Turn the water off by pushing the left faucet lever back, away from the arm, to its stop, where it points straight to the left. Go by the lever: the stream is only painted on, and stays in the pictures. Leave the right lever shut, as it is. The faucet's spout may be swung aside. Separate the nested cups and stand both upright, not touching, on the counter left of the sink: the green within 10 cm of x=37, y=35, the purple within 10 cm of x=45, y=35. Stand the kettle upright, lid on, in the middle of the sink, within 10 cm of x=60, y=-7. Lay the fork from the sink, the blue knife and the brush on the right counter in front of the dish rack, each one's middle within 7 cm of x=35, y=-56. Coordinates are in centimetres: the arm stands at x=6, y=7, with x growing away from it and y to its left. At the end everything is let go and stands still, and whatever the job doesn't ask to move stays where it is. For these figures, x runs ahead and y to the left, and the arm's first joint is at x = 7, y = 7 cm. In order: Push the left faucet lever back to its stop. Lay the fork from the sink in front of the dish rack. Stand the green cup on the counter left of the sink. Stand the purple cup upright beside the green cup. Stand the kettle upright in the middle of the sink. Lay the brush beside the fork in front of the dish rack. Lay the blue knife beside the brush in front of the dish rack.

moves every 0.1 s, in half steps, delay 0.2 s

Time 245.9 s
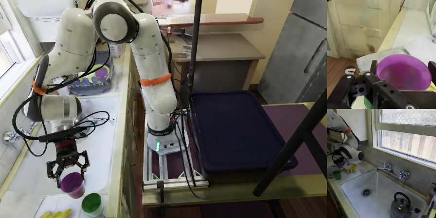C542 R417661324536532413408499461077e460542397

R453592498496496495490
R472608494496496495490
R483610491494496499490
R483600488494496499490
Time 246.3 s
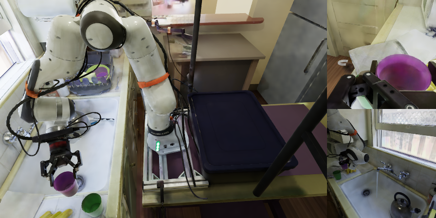C542 R408668327536532413408501462077e451547395

R482586486494498502490
R479570483492500503490
R479558483492502503490
R478548481492502503490
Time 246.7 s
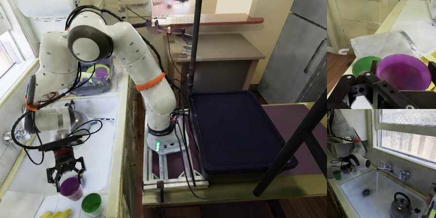C542 R409680328539532414409503460077e442554392

R480542480494502505490
R480538480494504505490
R483538481494504505490
R483538481494504505490
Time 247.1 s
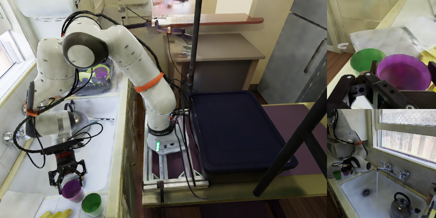C542 R408685328540532414409503459077e438557391

R482540483495504504490
R481536482495504504490
R481530482495504504490
R481524482494504505490
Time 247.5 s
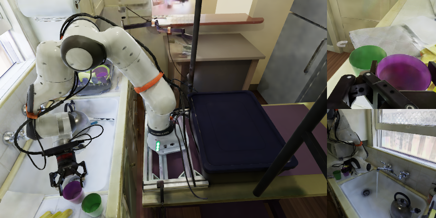C542 R408687328540532414409503459077e436559391

R483522481494504505490
R484520482494504505490
R484520482494504505490
R484520482495504504490
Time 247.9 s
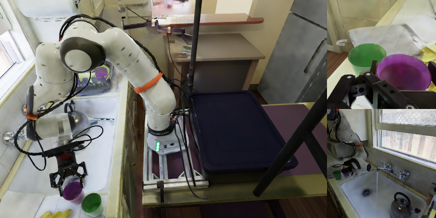C542 R408688328540531414409503459077e435560390

R484520482495504504490
R484520482495504504490
R484520482495504504490
R484520482495504504490
R486520485495504504490
R491516492
R495510496
R497504500
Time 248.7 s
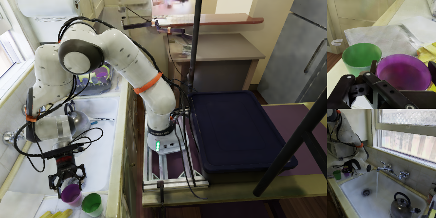C542 R407690326538530413408501460077e434562390

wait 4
R499504498
R499508498
R500514500
R500518500
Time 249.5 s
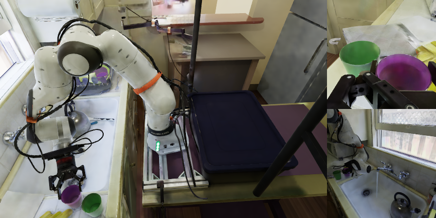C542 R406691326538530412408500460077e433563390

R500522500
R498522501
R497518500
R497512500
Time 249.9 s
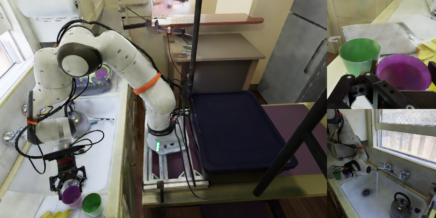C542 R406693326538530412408500461077e432564390

R497506500500500500514
R500504500500500500513
R500504500500500500513
R500504500500500500507
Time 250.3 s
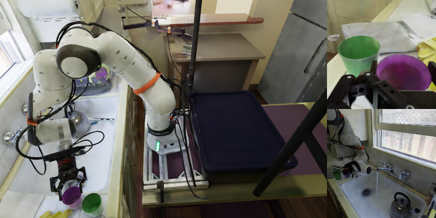C542 R406694326538530412408500461079e431565390

R500504500
R500504500
R500504500
hold
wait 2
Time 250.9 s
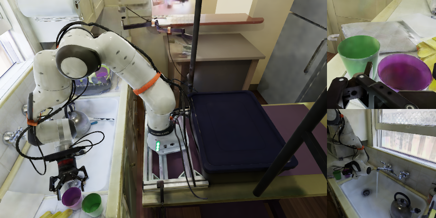C542 R406695325538530412408500461089e431565390

hold
R498488501
R500476500
R498450507
R497422512
R492394526
R496376541
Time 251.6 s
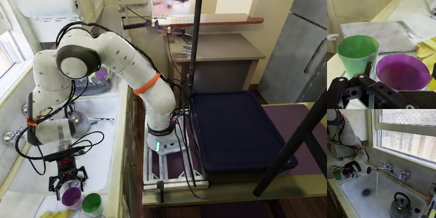C542 R405694325537530412408499461089e431564390

R505382549502496496500
R511396550504496495500
R519426538504496495500
R527452525502496493500
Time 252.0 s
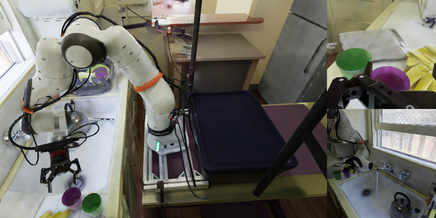C542 R400681329536530411408497462089e437558393

R531472514502496493500
R531480511502494493500
R529482511502494493500
R526480511502494493500
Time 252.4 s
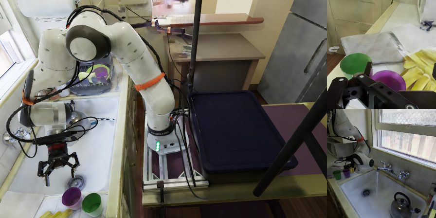C542 R400676331535530411407497462089e441554395

R525480509502494493500
R525480509502494493500
R525480509502494493500
R525480509502494493500
R525480509502494493500
R520482510502496496500
R513486507
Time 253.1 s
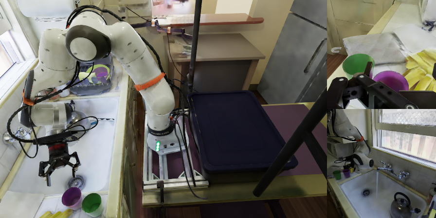C542 R401676331536530412408498461089e441554395

R506490505
R505494504
R504498502
R504500502
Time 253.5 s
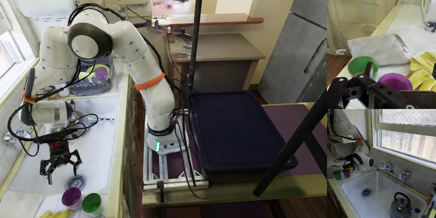C542 R403674332538530412408499460089e442552396

R503500500
hold
R503498510
R503496520
R502492549
R499490571
R499490561
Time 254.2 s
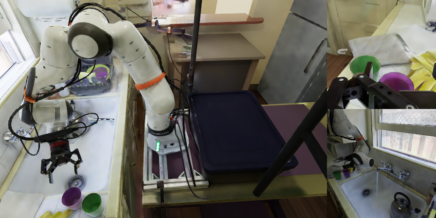C542 R403674334538530413408500460089e443552396

R496488571501502502500
R496486576
R497486588502500503500
R496488566
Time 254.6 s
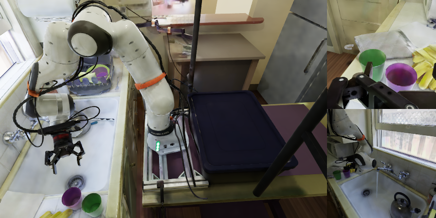C542 R403673344538531413408501460089e443551399

R492488569501502504500
R490490573504502505500
R490490586505500506500
R490490566502500506500
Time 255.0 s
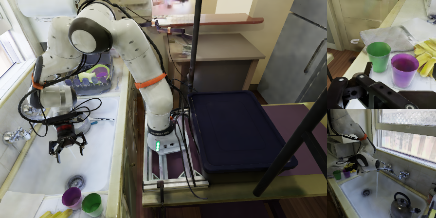C542 R402671356538534414408502461089e445550403

R484490571503502508500
R477494575507502510500
R473496586509500511500
R476496567507500510500
